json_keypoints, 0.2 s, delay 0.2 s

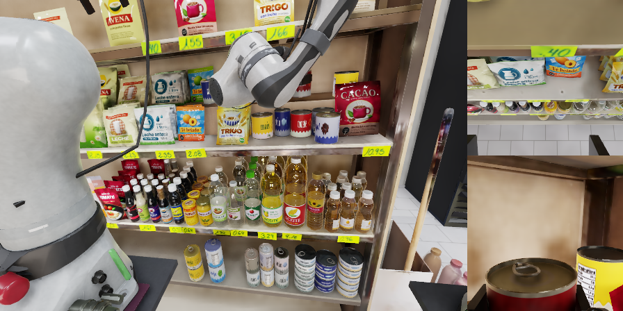R 593 -89 184, 76 -65 -1, -65 -76 2, 67. L 325 362 388, 46 -1 -89, 0 -100 1, 88. Camera -195 -13 242, 90 21 -38, 18 -98 -10
{"right": {"points": [501.6, -11.4, 185.5, 621.1, -56.2, 183.5, 564.8, -122.3, 185.2]}, "left": {"points": [269.5, 362.6, 494.5, 324.6, 307.4, 388.5, 324.8, 415.7, 387.5]}}

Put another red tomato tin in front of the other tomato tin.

{"right": {"points": [439.4, 17.3, 184.2, 536.0, -57.6, 184.5, 500.7, -88.5, 184.4]}, "left": {"points": [269.5, 362.5, 494.4, 324.6, 307.2, 388.4, 324.8, 415.6, 387.4]}}
